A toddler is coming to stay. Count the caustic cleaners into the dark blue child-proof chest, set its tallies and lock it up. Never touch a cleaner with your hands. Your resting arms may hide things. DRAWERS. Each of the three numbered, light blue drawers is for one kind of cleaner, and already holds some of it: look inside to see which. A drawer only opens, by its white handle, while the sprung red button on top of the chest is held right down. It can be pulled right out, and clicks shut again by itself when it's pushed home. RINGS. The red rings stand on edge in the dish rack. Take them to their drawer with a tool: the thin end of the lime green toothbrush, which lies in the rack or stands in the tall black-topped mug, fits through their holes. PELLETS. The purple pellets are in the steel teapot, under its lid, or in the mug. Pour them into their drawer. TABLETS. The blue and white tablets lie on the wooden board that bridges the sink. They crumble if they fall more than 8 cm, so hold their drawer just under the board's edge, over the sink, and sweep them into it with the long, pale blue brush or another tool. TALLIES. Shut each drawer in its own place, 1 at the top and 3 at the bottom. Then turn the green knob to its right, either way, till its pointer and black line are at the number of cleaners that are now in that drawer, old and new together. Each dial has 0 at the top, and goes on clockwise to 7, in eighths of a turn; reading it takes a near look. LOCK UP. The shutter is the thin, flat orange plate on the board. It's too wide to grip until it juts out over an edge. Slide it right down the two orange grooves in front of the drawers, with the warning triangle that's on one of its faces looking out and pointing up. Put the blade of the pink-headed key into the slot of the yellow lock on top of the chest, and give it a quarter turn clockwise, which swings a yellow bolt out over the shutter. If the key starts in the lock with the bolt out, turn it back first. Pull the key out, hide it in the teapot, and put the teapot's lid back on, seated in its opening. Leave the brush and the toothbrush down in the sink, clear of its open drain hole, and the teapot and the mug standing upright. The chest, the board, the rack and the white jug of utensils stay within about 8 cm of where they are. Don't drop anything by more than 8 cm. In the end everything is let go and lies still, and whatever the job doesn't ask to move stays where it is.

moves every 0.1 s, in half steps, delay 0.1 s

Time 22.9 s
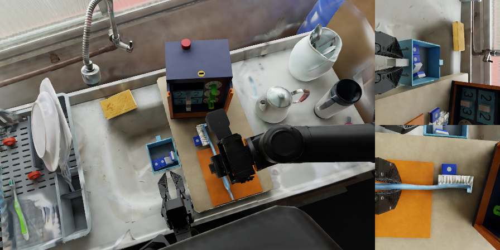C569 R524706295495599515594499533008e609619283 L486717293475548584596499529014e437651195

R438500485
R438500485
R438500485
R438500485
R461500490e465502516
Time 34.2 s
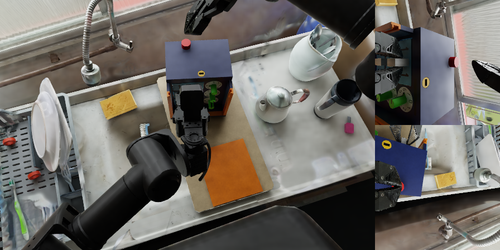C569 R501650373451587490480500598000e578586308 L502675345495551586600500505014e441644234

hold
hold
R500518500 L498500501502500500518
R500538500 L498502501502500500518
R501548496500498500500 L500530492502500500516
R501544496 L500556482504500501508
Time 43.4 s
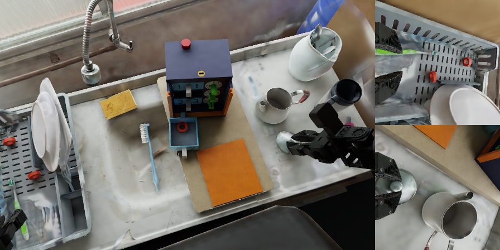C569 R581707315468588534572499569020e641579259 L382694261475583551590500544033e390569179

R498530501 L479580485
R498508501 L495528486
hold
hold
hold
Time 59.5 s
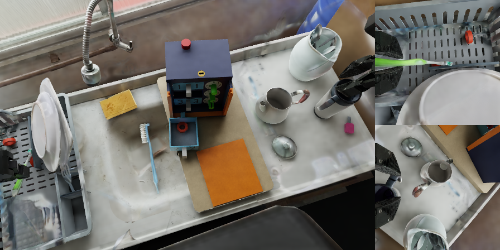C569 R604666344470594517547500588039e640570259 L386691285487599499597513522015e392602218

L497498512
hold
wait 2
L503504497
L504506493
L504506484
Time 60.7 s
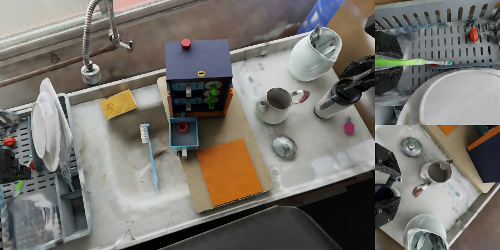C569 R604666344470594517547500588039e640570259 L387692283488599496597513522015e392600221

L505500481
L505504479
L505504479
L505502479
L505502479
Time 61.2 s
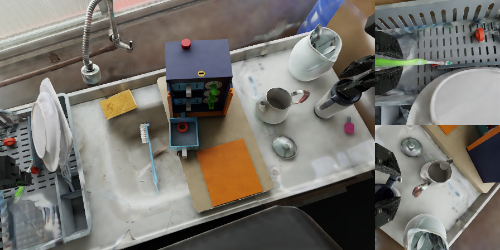C569 R604666344470594517547500588039e640570259 L388692279487599496597513522015e390599216

L505502479e494484484
L505502481e494484484
L502498482
L504498483
L507502481
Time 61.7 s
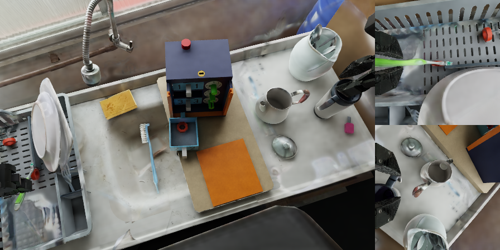C569 R604666344470594517547500588039e640570259 L389691275487599496597513522015e389597212

L503504486
L502502492
L501502496
L501502496
L499502496
L499502496
hold
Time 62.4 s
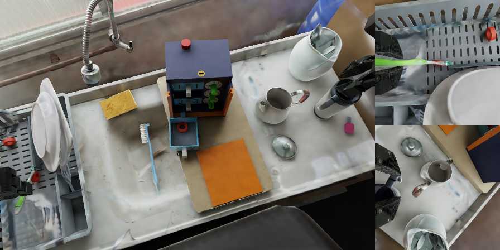C569 R604666344470594517547500588039e640570259 L390692273487599496597513522015e388595209

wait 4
L510496486521498505490
L520492470540496512490
L533498442534498511490
L545510435524500504490
L538528439514500501490
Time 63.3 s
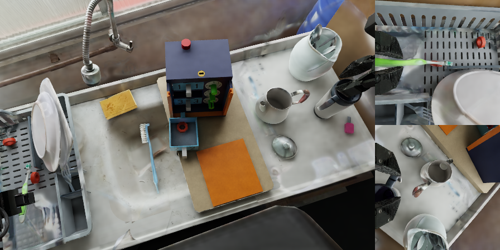C569 R604666344470594517547500588039e640570259 L393691268480596520595514529015e387586190

L529538450510500502490
L522542462
L515544471500500500490
L507540489
L506540493
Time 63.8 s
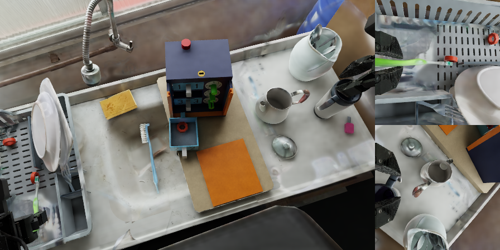C569 R604666344470594517547500588039e640570259 L398700259478594527594514530015e388582183

L495524497
L491510496
L486502497
L486500497
L487500495
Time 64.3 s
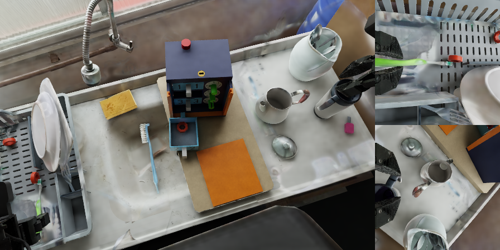C569 R604666344470594517547500588039e640570259 L397704258478594527594513530015e388584184

L486500497
L484500496
L484500496
L490500498
L494500499
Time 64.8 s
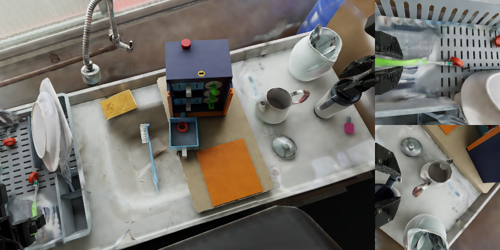C569 R604666344470594517547500588039e640570259 L394704257478594526594513530015e388583183

hold
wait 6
L495500503
L491500504
L488498505
L488496507
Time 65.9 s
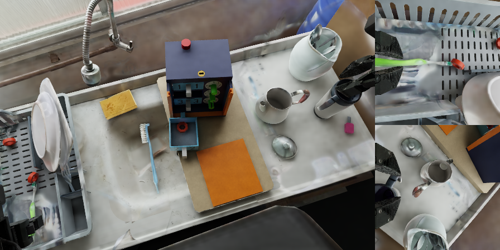C569 R604666344470594517547500588039e640570259 L392704257478594526594514530015e388582183

L487496509
L487498511
L488498514
L492498515
L495496511
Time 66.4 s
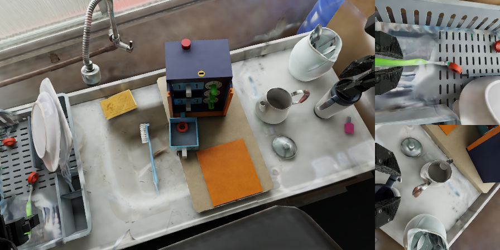C569 R604666344470594517547500588039e640570259 L389704258478594526594514530015e388583184

L500496508
L500498506
L501498504
L501498504
L501498504
L501498504
L501498504
hold
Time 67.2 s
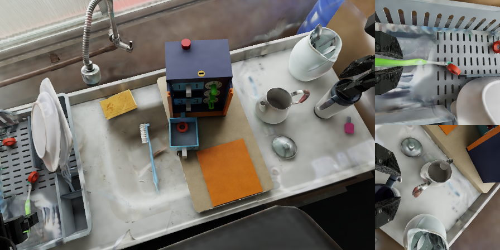C569 R604666344470594517547500588039e640570259 L389704259478594526594514530015e388583184

hold
hold
hold
L504500491
L507498481
L511500474500500500490
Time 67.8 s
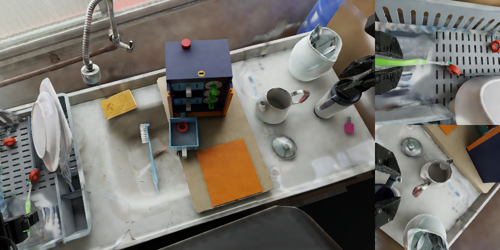C569 R604666344470594517547500588039e640570259 L389703259478594527594513530015e388582184

L513502472
L521502483502500499490
L525500492505498497490
L523502498505498497490
L516502500
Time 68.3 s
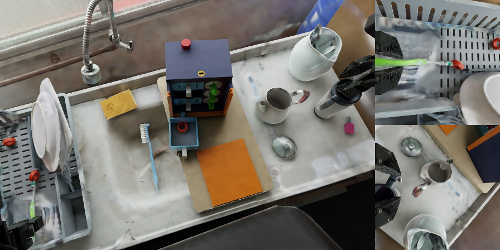C569 R604666344470594517547500588039e640570259 L394703257479593530594511531015e388580181

L505502503
L500502508
L492500508
L488500505
L487500501
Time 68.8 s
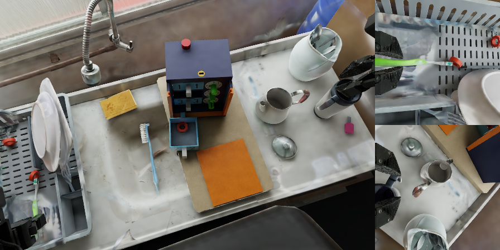C569 R604666344470594517547500588039e640570259 L395703258479593531594511532015e388581182

L487500501
L487500501
L487500501
L487500501
L487500501
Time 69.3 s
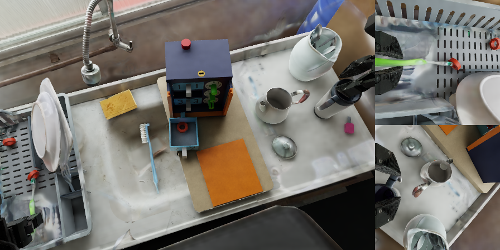C569 R604666344470594517547500588039e640570259 L392703259480593531594510532015e388581182

L487500503
L487500503
L491500502
hold
hold
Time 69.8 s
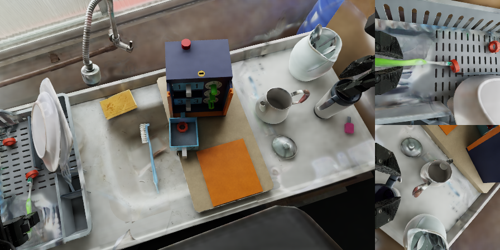C569 R604666344470594517547500588039e640570259 L390703259479593530594511532015e388581182

hold
L507506498506496500490
L514510493513490499490
L526524486515486499490
L527532490518484502490
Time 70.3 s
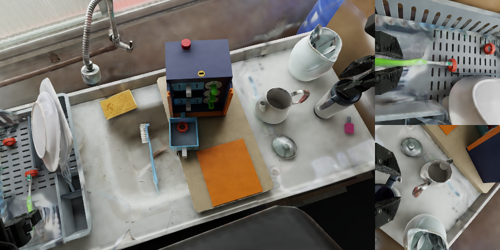C569 R604666344470594517547500588039e640570259 L391703261477590537592508537015e388582182

L535536492520484501490
L535538490520484501490
L535538490520484501490
L532538489518482500490
L520528484508490500490
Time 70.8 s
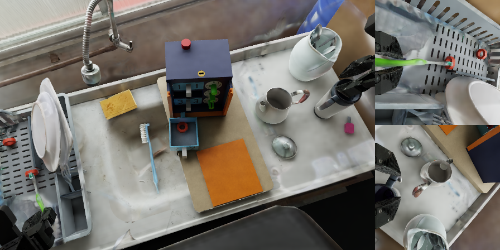C569 R604666344470594517547500588039e640570259 L397710263468579552585501552015e389591184

L510516484
L498504491
L499502496
L499502496
L499502496
L501502496
hold
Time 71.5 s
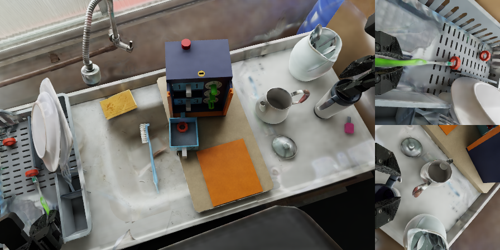C569 R604666344470594517547500588039e640570259 L399712262466578552584500554015e389595185

hold
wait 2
L496500499500502500490
L492502498502506500490
L489502495502508500490
L487504493501506502490
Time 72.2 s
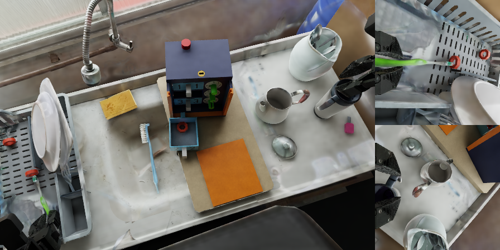C569 R604666344470594517547500588039e640570259 L399713262468578554586499552015e389594185

L489502501
L492502506
L495500513
L491496518
L493496521
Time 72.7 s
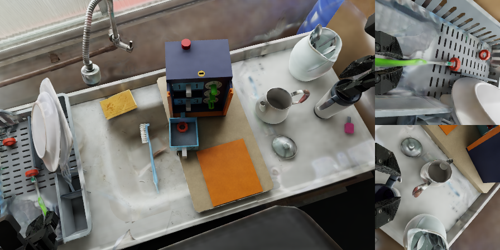C569 R604666344470594517547500588039e640570259 L397713262468577555586500550015e389594185

L493496519
L493496519
L491498518
L494496515
L498496510
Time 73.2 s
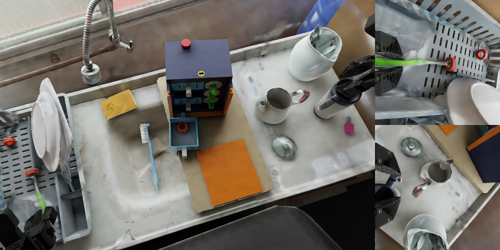C569 R604666344470594517547500588039e640570259 L395713265468577555586500550015e389595186

L499498506
L499498504
L499498504
L499498504
hold
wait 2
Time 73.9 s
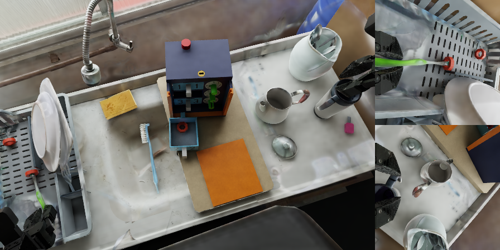C569 R604666344470594517547500588039e640570259 L395713266468577555587500550015e389595186

hold
L496500509
L489498518
L487496526
L487498526
L489498526
L487498526
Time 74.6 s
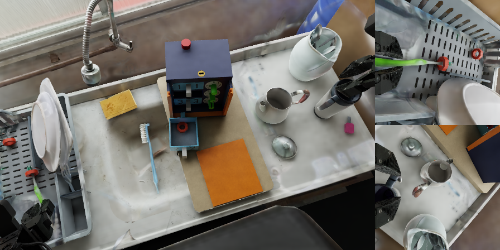C569 R604666344470594517547500588039e640570259 L392713270468577555587500550015e389595187

L491486518506500501490
L498474508509500504490
L502470499509500504490
L504474493507500504490
L501486494
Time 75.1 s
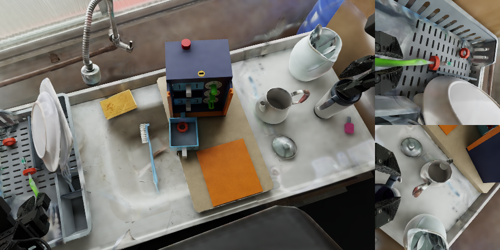C569 R604666344470594517547500588039e640570259 L391707274466573560587499550015e389594187

L504500493
L501502494
L501502494
L503502495
L503502495
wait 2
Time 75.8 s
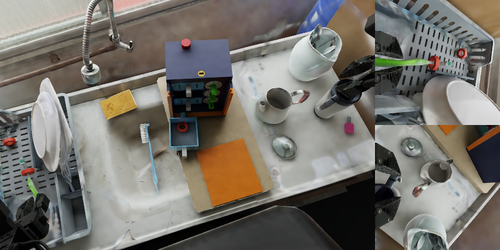C569 R604666344470594517547500588039e640570259 L391706273466572561587499550015e389592185

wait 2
L492456467502506500490
L483412434501512502490
L490404425501516504490
L510412436501520502490
L545434460501528504490
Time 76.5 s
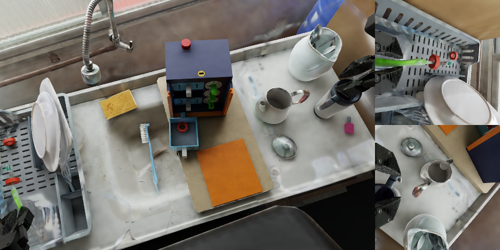C569 R604666344470594517547500588039e640570259 L390690262471570565591500541015e390576176

L572448483500534506490
L608468506500542506490
L623476520500548508490
L631480527500550508490
L631478530502550509490
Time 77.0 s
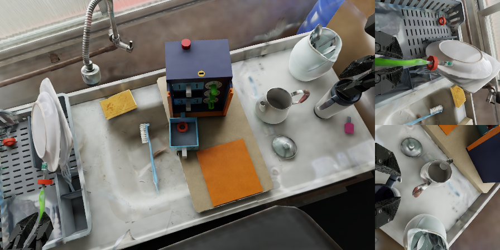C569 R604666344470594517547500588039e640570259 L414679261492568572600507504015e393565173

L632478533504550509490
L631478537504550509490
L620488548503550511490
L610492564507552514490
L592504585510554517490
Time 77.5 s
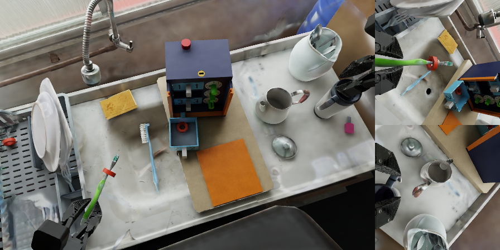C569 R604666344470594517547500588039e640570259 L446677269519569570590517459015e390574179

L580512600512554519490
L562524614513554524490
L558530624515554524490
L540526605514544526490
L528516579514534526490
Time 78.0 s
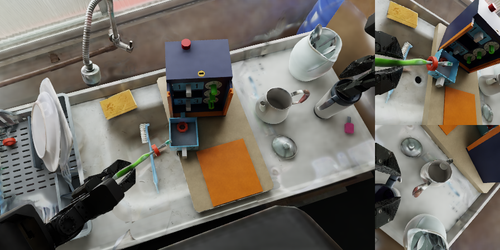C569 R604666344470594517547500588039e640570259 L465684293538569561553538424015e389600196

L522510559516534535490
L518506550520536544490
L519500540520532542490
L515500531519528540490
L512500528519528540490
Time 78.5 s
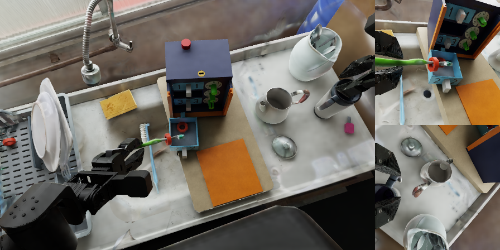C569 R604666344470594517547500588039e640570259 L470686307532571562510563423015e393610211

L512500528519528540490e513512538
L510500527519526540490e515510539
L510500525517526539490
L517494516512520536490
L522486512511514532490
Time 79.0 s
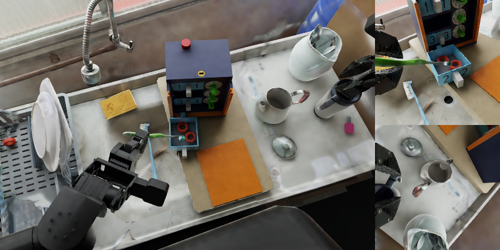C569 R604666344470594517547500588039e640570259 L473685314522570568467571437015e397612222

L529480507509512529490
L528480505507510529490
L528478505507510529490
L528480505507510529490
L517488506506506516490
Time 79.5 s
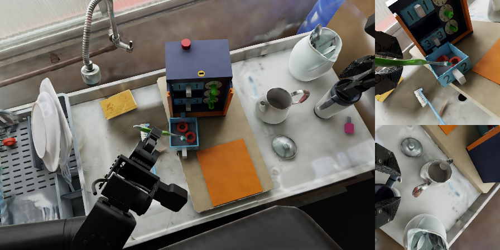C569 R604666344470594517547500588039e640570259 L479680315509569572442562447015e402613234

L505496505
L477478501
L463456501
L454444501
L456440502
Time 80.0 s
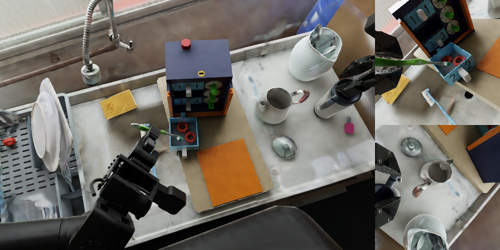C569 R604666344470594517547500588039e640570259 L476675314508569572439560449015e401609235

L472462503
L492482506
L501494504
L499496504
L499496504
L500496502
L500496502
hold
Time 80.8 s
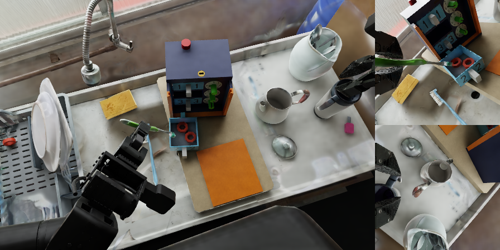C569 R604666344470594517547500588039e640570259 L472669314508568573439561449015e397605230

hold
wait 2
L486506480489482477490
L473510460479466452490
L468510453477460445490
L466508454479458445490
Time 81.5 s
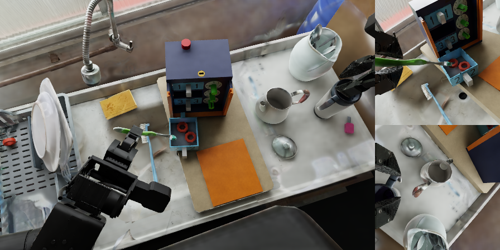C569 R604666344470594517547500588039e640570259 L468670309512573567463566435015e394604223

L466506454481458446490
L464506454479458445490
L463504452482456446490
L455502448486452449490
L450504434487448453490
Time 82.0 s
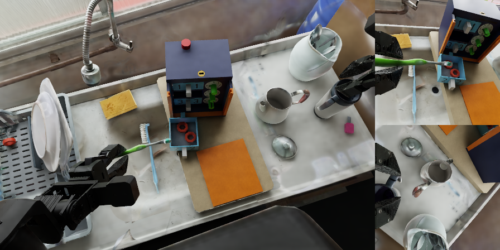C569 R604666344470594517547500588039e640570259 L460673296527575560525555420015e389598201

L446504429490446458490
L444508418493444461490
L442510409495440464490
L431520405492440467490
L426522407493442469490
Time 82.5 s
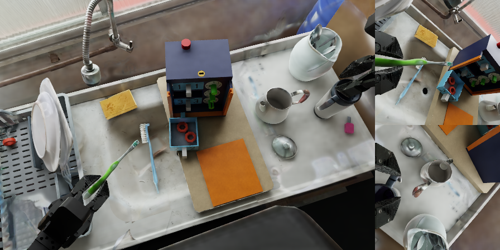C569 R604666344470594517547500588039e640570259 L448671278522567571579531446015e389576181

L409526418494444474490
L400530423495446478490
L382532438498448485490
L376534444497450487490
L371532454499452489490
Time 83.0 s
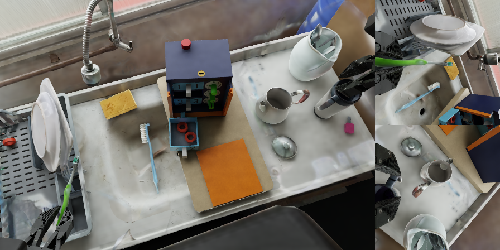C569 R604666344470594517547500588039e640570259 L423675262500565576599510491015e393564173

L372530460500454490490
L386536478499458489490
L399544493496462491490e488528514
L420552523496468493490e484544525
L432562541491472494490
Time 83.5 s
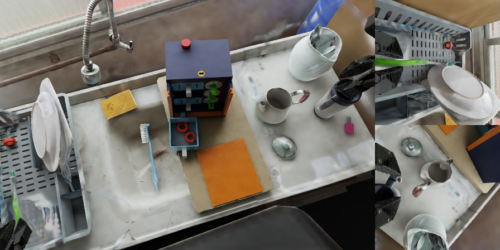C569 R604666344470594517547500588039e640570259 L393685257477567570595500531015e392568173

L448570567489478493490
L455574590491482496490
L464572596491486496490
L467568591491486496490
L469548575494490499490
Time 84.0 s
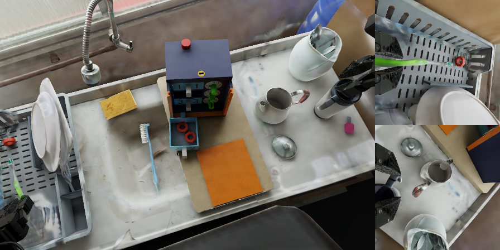C569 R604666344470594517547500588039e640570259 L381705274469576557587499548015e388587184

L473532557
L474524539
L480520532
L489512518
L495504505
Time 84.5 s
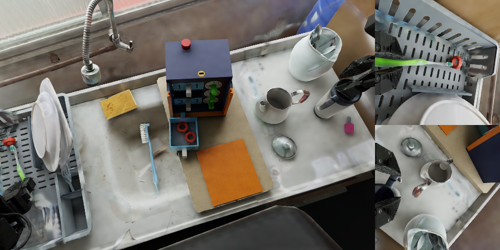C569 R604666344470594517547500588039e640570259 L376713286468577555586500551015e389598192

hold
hold
L496502499500498500490
L494502499
L494502507
L491502512
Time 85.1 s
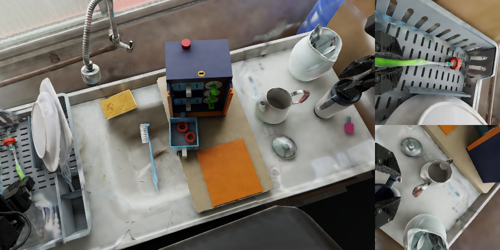C569 R604666344470594517547500588039e640570259 L375713286468577555586500552015e389598193

L492498517
L490498516
L491500518
L489500518
L493498511
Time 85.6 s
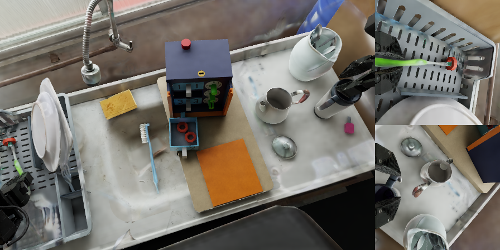C569 R604666344470594517547500588039e640570259 L373713290468577555586500552015e389600195

L497498505
hold
hold
L493500511
L489500520
L485496527
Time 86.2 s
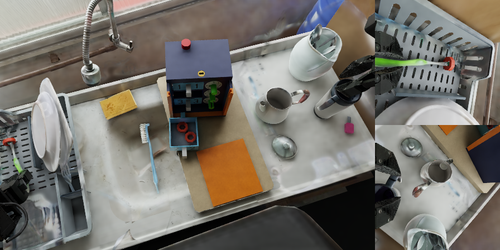C569 R604666344470594517547500588039e640570259 L371713292468577554586500552015e389601196

L485496525
L485496527
L485498527
L495484513507498504490
L502470499513498507490
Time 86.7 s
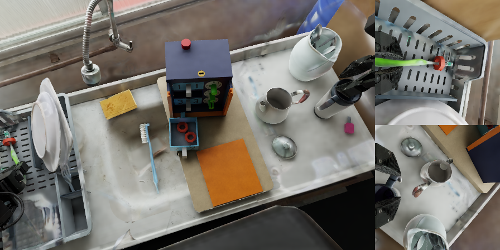C569 R604666344470594517547500588039e640570259 L368712298467576555586499552015e389602199

L514470479509500506490
L516470469505500503490
L512484478
L505500489
L501504494
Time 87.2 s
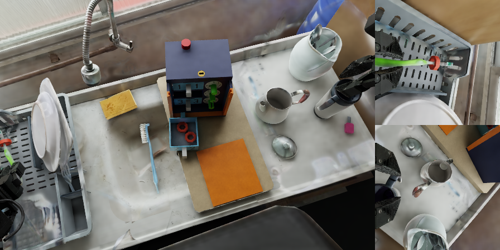C569 R604666344470594517547500588039e640570259 L370705296464571561585499552015e389598194

L501502496
L501502496
L501502496
L501502496
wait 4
L517478455500506500490
L537454408502510500490
